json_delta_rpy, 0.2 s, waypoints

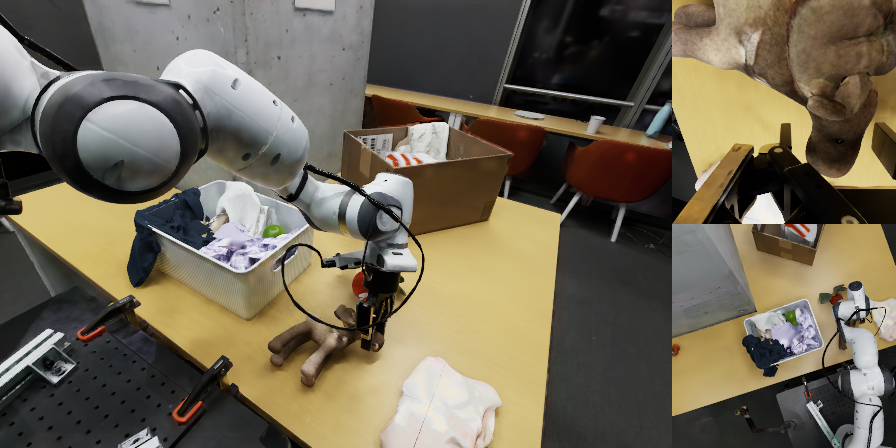R 609 -281 48, -39 -18 -90, 92 -4 -39, 62. Camera 168 -435 621, 72 44 -54, 55 -83 6

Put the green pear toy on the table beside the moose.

{"arm": {"position": {"x": 0.1, "y": 1.9, "z": 2.6}, "rotation": {"roll": 0.1, "pitch": 0.0, "yaw": 0.4}}}
